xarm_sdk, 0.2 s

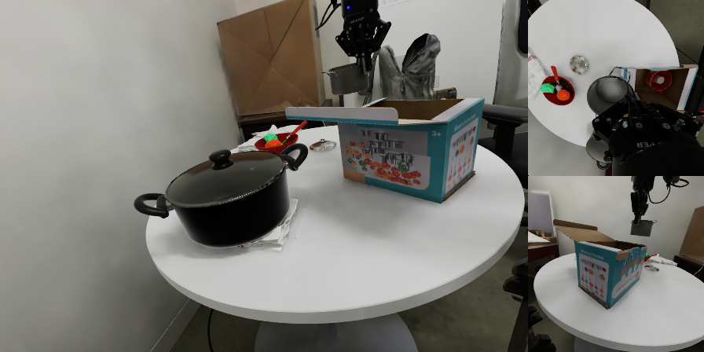R 566 -106 251, -1 -2 -100, -100 4 0, 7. Camera 193 471 313, 77 -49 -40, -60 -77 -21
arm.set_servo_cartesian([566.4, -106.3, 251.0, 179.7, -1.3, -92.2])
arm.set_gripper_position(70)

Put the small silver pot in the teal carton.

arm.set_servo_cartesian([507.3, -84.9, 251.2, 180.1, -0.2, -101.5])
arm.set_gripper_position(0)
